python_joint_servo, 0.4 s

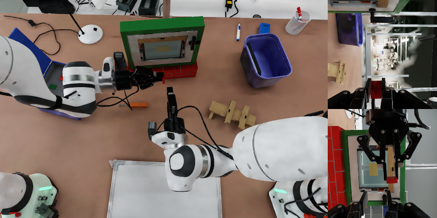R joints 72 24 7 -129 -106 96 63, 354 -21 233, 99 11 0, 0 0 100, 38. L joints -30 17 -5 -135 -126 108 69, 404 14 261, 10 -99 4, 0 4 100, 21. Camera 0 2 927, 38 0 -93, 1 -100 1
right.servo_j([1.253, 0.414, 0.131, -2.258, -1.858, 1.671, 1.104])
right.gripper.move(0.038)
left.servo_j([-0.530, 0.296, -0.094, -2.354, -2.207, 1.884, 1.203])
left.gripper.move(0.021)

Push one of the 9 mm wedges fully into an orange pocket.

left.servo_j([-0.548, 0.365, -0.099, -2.296, -2.228, 1.929, 1.227])
left.gripper.move(0.000)
